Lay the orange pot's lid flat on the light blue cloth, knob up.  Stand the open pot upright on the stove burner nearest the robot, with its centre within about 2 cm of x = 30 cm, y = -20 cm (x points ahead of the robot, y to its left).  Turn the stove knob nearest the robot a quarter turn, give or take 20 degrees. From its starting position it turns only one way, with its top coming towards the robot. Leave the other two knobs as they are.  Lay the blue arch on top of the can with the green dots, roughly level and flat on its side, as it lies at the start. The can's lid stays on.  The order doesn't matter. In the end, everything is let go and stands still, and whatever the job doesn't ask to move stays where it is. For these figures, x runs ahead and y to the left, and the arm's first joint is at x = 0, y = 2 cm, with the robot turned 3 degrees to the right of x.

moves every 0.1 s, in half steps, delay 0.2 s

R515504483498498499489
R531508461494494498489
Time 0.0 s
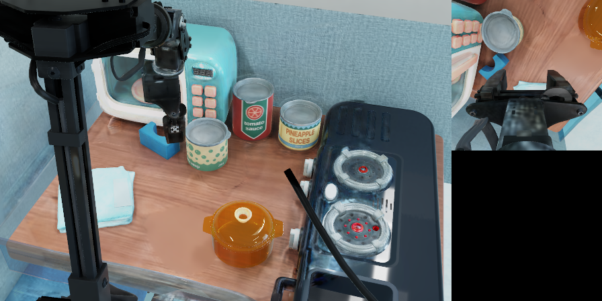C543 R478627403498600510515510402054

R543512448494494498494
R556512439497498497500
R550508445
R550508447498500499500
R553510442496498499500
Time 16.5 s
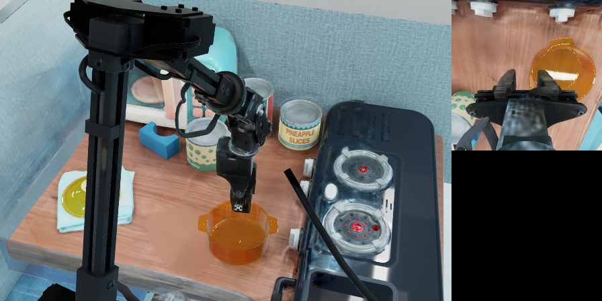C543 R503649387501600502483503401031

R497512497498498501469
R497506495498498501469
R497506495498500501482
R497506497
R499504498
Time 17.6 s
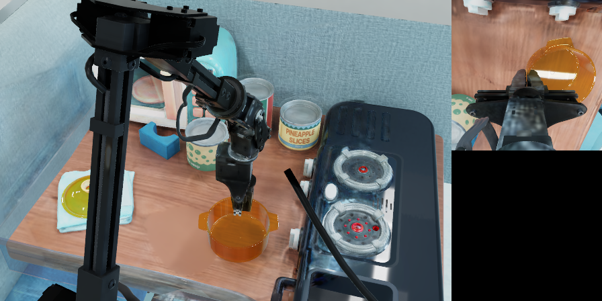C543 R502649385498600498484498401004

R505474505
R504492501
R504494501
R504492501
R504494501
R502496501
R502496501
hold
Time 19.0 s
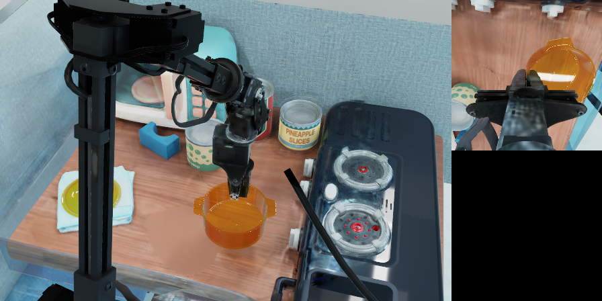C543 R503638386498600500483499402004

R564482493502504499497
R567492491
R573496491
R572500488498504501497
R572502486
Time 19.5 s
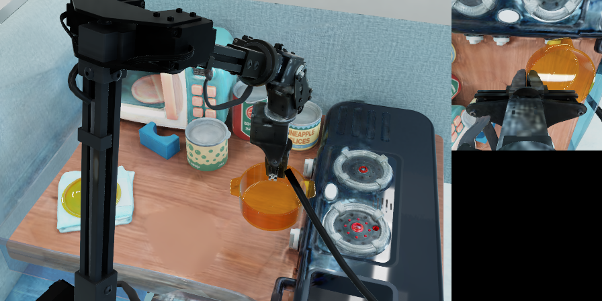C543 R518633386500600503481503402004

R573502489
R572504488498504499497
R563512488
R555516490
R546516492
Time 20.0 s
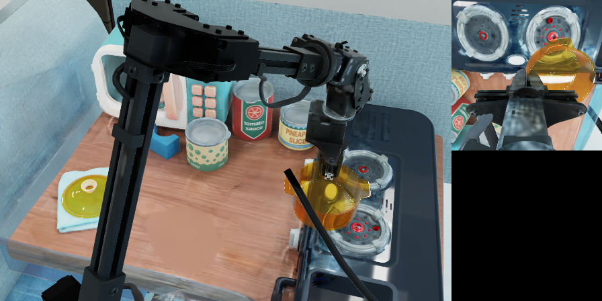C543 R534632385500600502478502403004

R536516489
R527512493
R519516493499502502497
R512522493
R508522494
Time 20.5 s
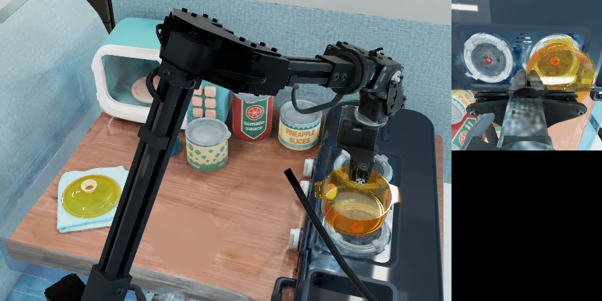C543 R542634384500600502477502403004

R507522496
R509520498
R509522496
R507518498
R507510498501500498527
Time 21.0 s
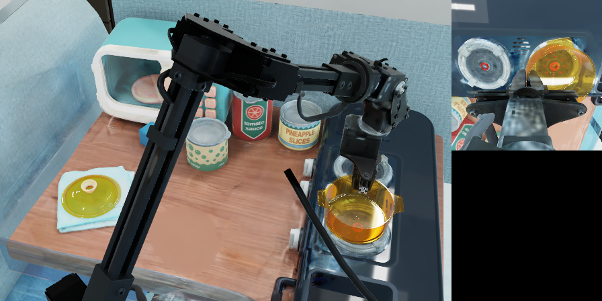C543 R543637384499600501476501403004

R505510497500500500527
R503510497500498500519
R504508495
R504508495
R501506496
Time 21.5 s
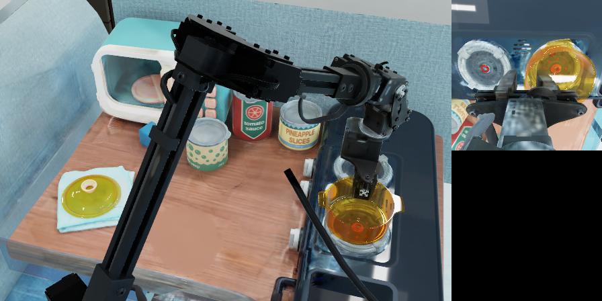C543 R543638384500600502477501403028

R501504498
hold
hold
hold
hold
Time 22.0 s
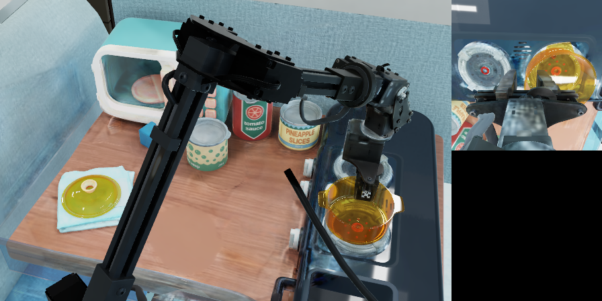C543 R543638383499600501477501403028

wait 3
R500478500
R499454502
R471444507499502498483
R448438517500500494483
R433464519500500492490
R419504524
R425520523497496497500
R431528517497496497500
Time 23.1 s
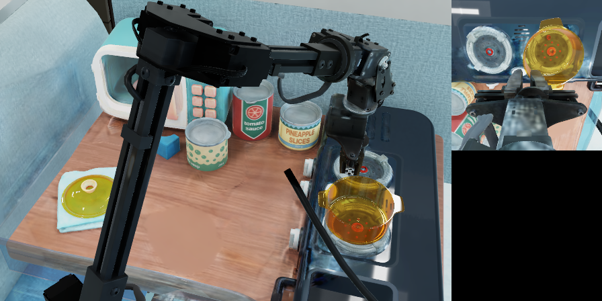C543 R534630386502600502476502403012

R432534513
R435534509499496496500
R454538494
R471536486497498497500
R482534481
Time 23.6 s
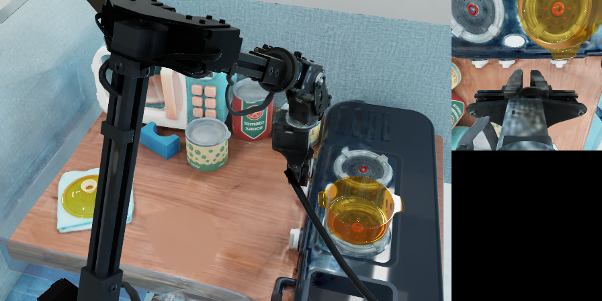C543 R520639387505600501477502403012

R487528486499500498500
R486522490
R494516490
R496514491499498498500
R497516487
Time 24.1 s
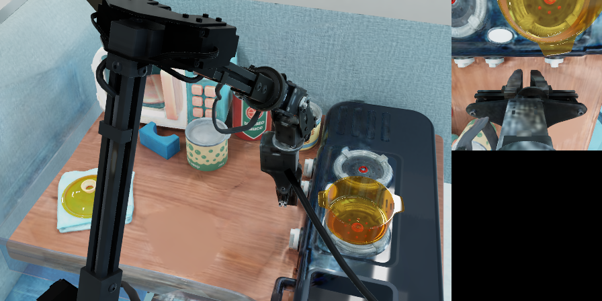C543 R519644384508600501476503403012

R499514487
R499514487
R499514487
R501512488
R500508492
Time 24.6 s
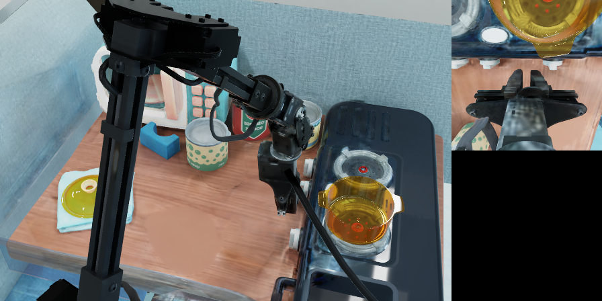C543 R519647383509600501477503403012

R500504494
R497502495
hold
R497504497
R499502496
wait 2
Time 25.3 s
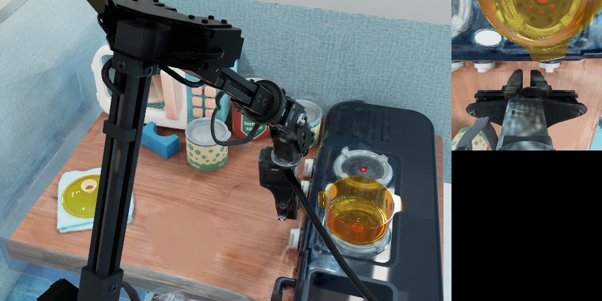C543 R519648382509600500476502403012

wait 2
R498502491
R495504480
R495502474
R496498476
R495500474
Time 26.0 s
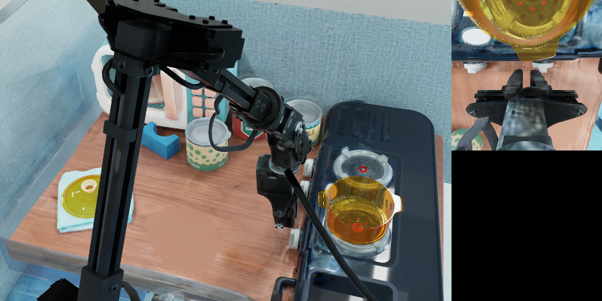C543 R518649378509600500477502403012

R496502476
R498506483
R499508487
R500512492
R500512494
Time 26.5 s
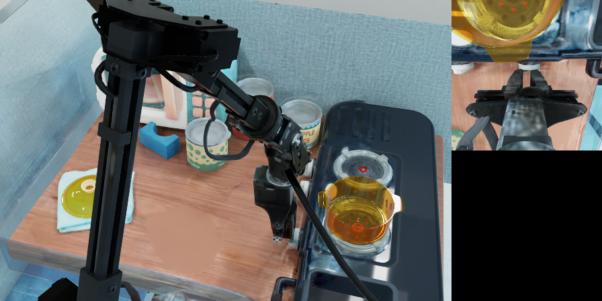C543 R517650375509600500476503403012

R492498500
R482486504
R477472508
R473460515
R481468518
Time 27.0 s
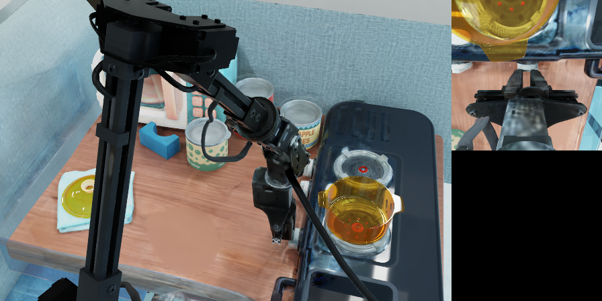C543 R515648374508600499476501403012

R491484512
R496494505
R497494503
R498494506
R498496506
R499496504
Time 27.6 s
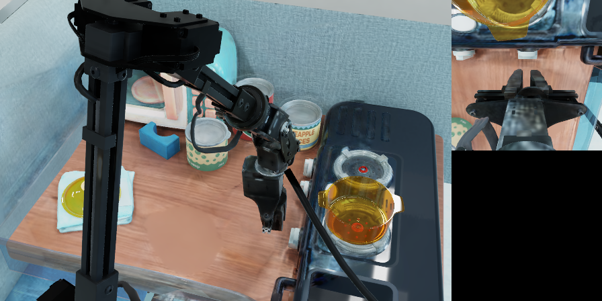C543 R513646375508600499477501403012

R498496501
hold
hold
hold
hold
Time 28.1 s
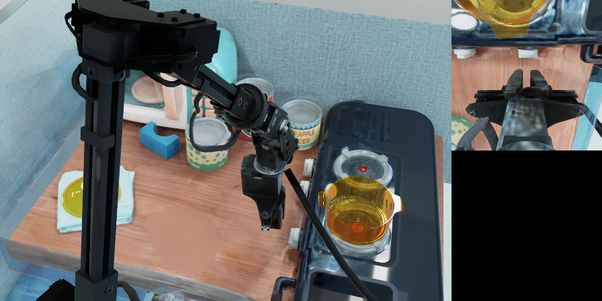C543 R513645375508600499477501403012

R499476502503508497540
R499452504507514496540
R481446524512514495530
R462456539511514497511
R458468540509508498500
R456484546509506496500
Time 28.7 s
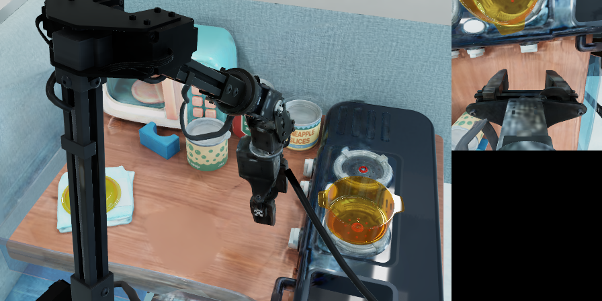C543 R509637378510599502466506406054

R452496553509510496500
R447504556509506498500
R447508558509504498500
R447514556509508498500
R448516554509508498500
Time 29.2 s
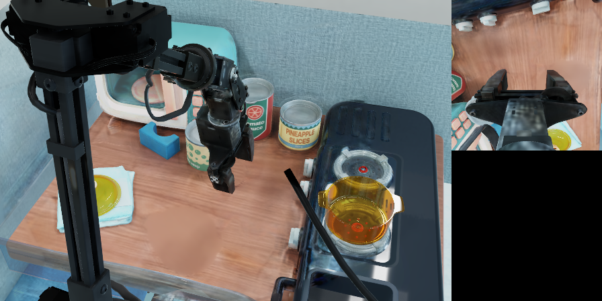C543 R497635391513599509456514411055

R445514556509506498500
R445516558509506498500
R445516556508506500500
R446516554508506500500
R445516556509508498500
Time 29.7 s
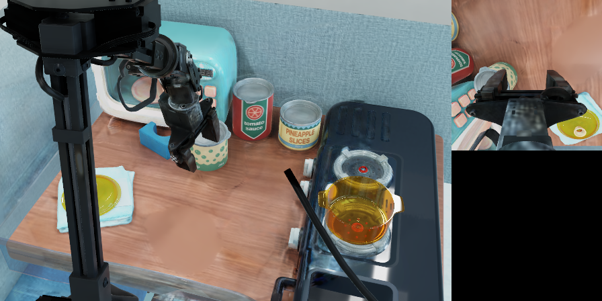C543 R485637402515598513448519417055

R446516554509508498500
R448518548506506500500
R455518542506506500500
R464518534504506501500
R470516525502504501500
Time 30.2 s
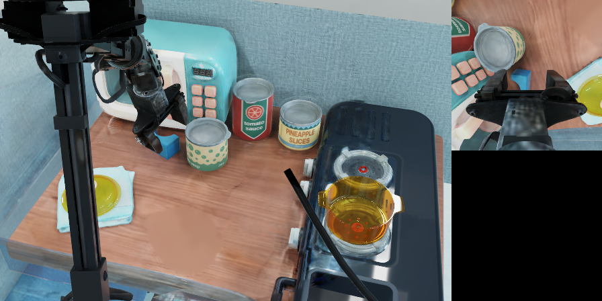C543 R472640415517596520441527424055

R478514521
R486516515502502499500
R489518509502504499500
R489516509502504501500
R491514512
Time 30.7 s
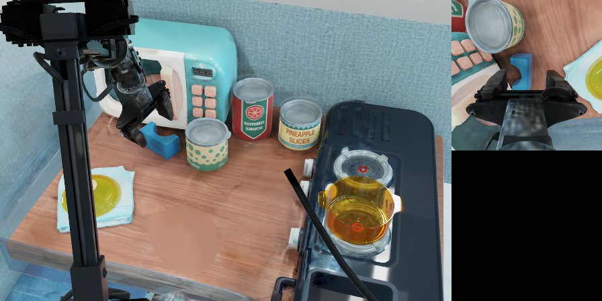C543 R468643418519596520438527427055

R491514512504502501500
R491514512506504502500
R493514511
R496508507
R498506506
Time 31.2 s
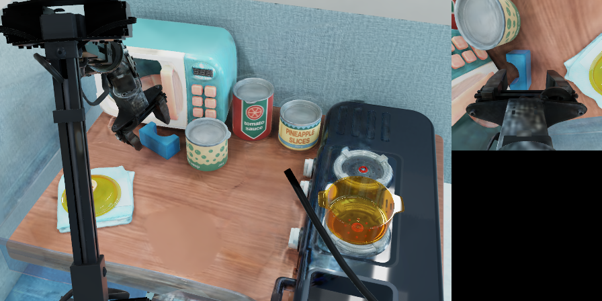C543 R467645420519596521436528429055

R499504504
R499504504
R499504504
R498504506
R499504502
hold
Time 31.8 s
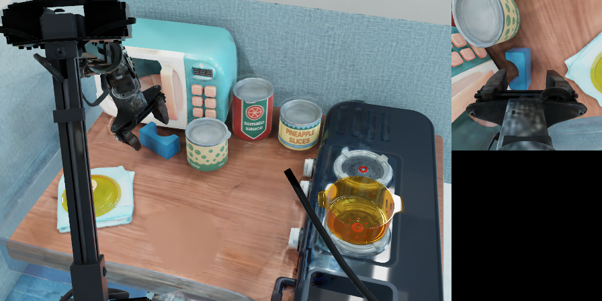C543 R466645420519596522436529429055

hold
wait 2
R509508505
R518516511
R514522510
R507526506
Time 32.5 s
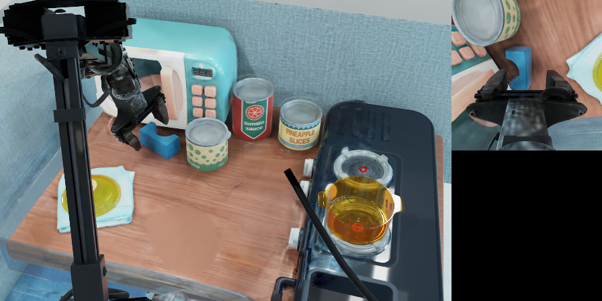C543 R466647422518596523436529429055

R510524501
R510522501
R508518500
R509514498
R509508498499502498460
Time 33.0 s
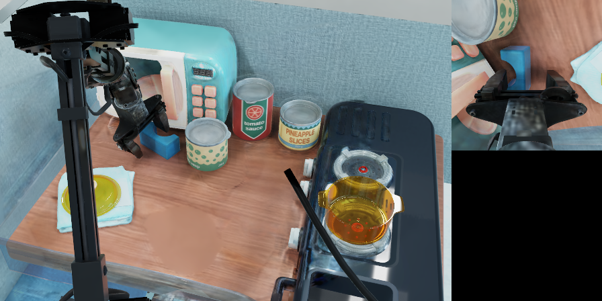C543 R466652423518596523437529428055

R509504498498502499460
R509502498500502500460
R506500500500502500477
R507502498498502499482
R507502498500502500482
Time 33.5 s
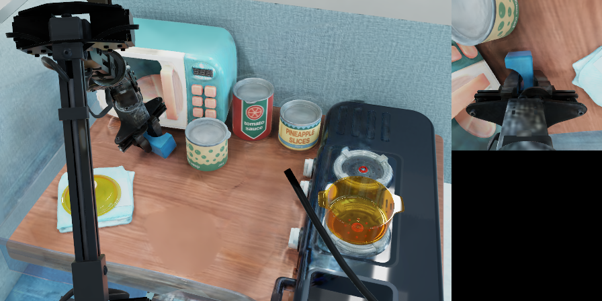C543 R466653423519595523438530428019

R507502498500502500482
R505488497
R504472495
R503450488
R500430484
R498446491
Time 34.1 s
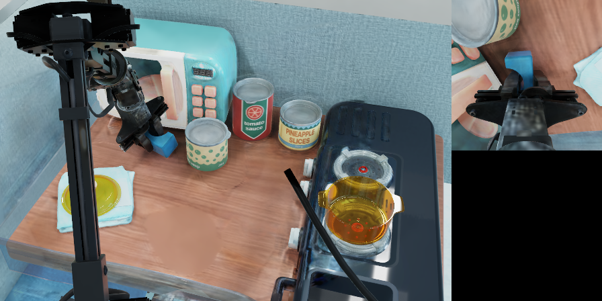C543 R467650422519595523437530428018

R501476496
R499494496
R500500494
R500498494
R499500496
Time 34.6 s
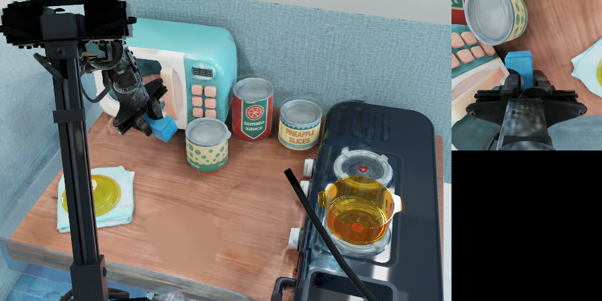C543 R468643422520595525437532429018

hold
hold
hold
R503480497496504505490
R505460495493510511490
R528446495492520514490
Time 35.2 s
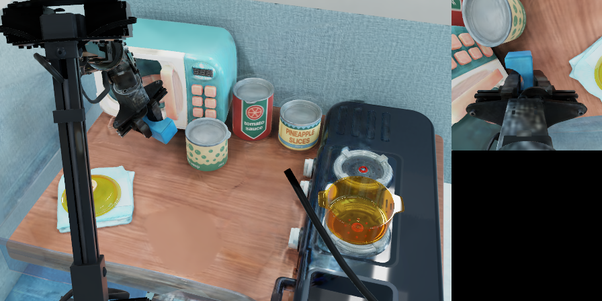C543 R467643420519596521436528429018

R547442496493524517490
R566456493493526517490
R572474493492526514490
R553486496494518509490
R541500503496514507490
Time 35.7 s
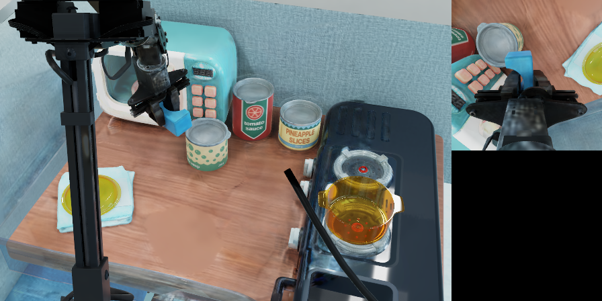C543 R480633416507599507420510441018

R534508503494514507490
R532512503494512507490
R531514500494510507490
R522508502497508503490
R512510508
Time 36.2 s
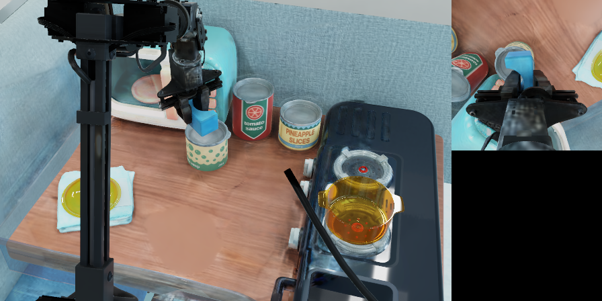C543 R487634416502600502414503449018

R506514508
R504518507499502502490
R504516509
R506516510500502500490
R506512508
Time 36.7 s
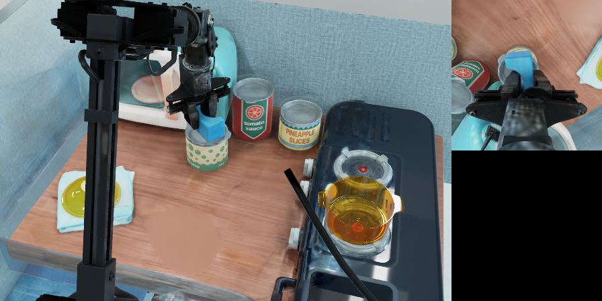C543 R488637416500600500413500451018

R504506507
R502502507
R502500507
R505502505
R501502504
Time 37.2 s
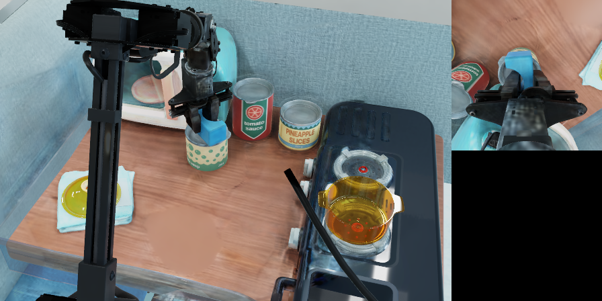C543 R488638417500600500413500451018

hold
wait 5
R502504501
R501508504
R499510502
R500510500
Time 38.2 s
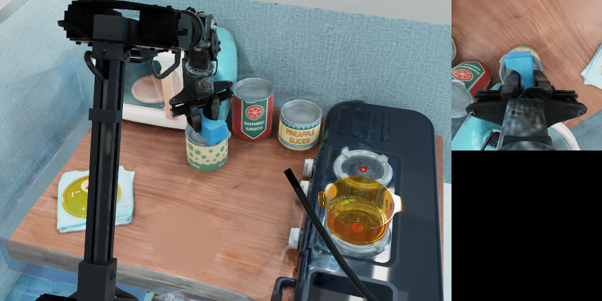C543 R488639417501600500413501451018

R500506500500500500538
R500504500500500500538
R501504498498500501531
R501502498498500499511
hold
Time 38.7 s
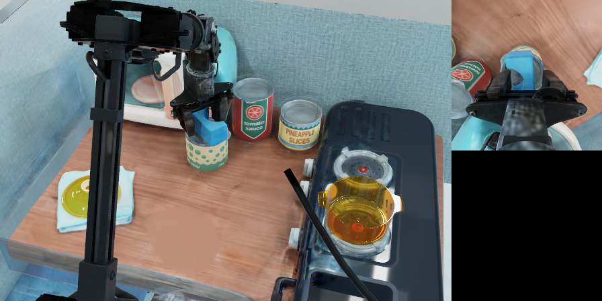C543 R489640418501600501413501451054

hold
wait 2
R498480499
R498458499
R499434498
R499418496
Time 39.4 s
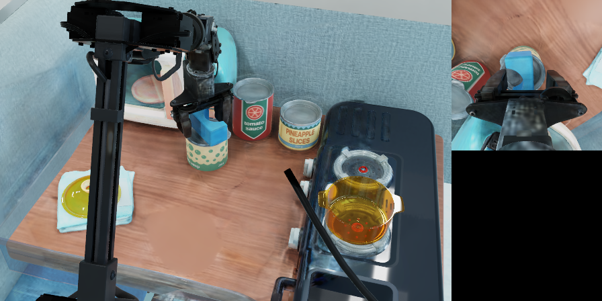C543 R488639417500600498413499451055

R501418482
R500426469
R502454478
R499484487
R500498494
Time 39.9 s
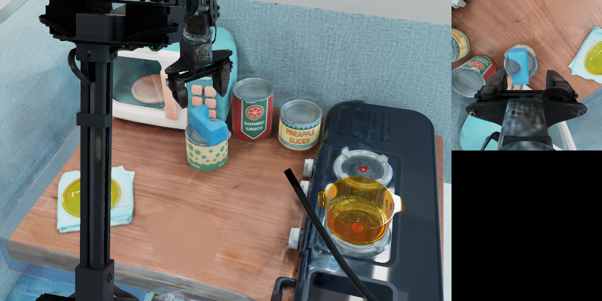C543 R488621414501600502413502451055

R500500494
hold
hold
hold
hold
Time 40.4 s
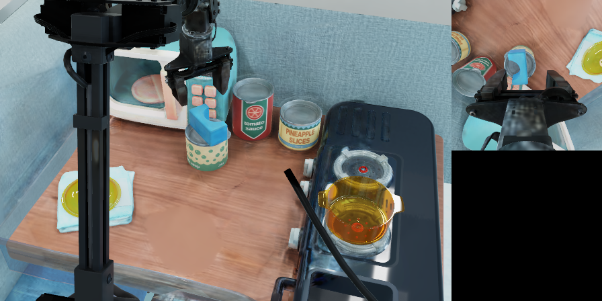C543 R488621414500600501413501451055

hold
hold
hold
hold
hold
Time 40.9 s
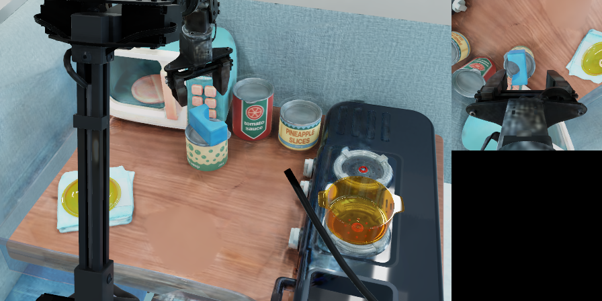C543 R488621414500600501413501451055

hold
hold
hold
hold
hold
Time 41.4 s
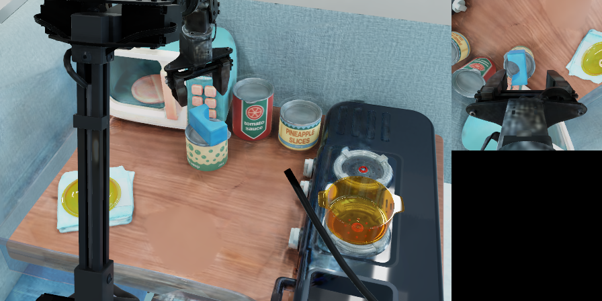C543 R488621414500600501413501451055

done
